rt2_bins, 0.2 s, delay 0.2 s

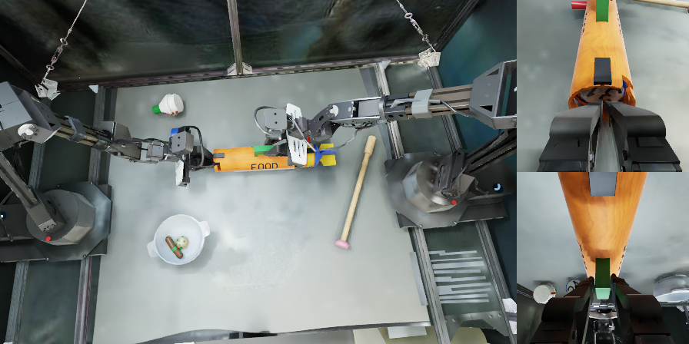R 128 -58 90, 2 68 -73, -100 3 1, 16. L 131 84 23, -5 -89 -46, -100 4 3, 0. Camera -181 -17 835, 32 -1 -95, -9 -100 -1

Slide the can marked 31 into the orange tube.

0 128 128 128 128 128 128 255 128 132 128 128 128 128 255
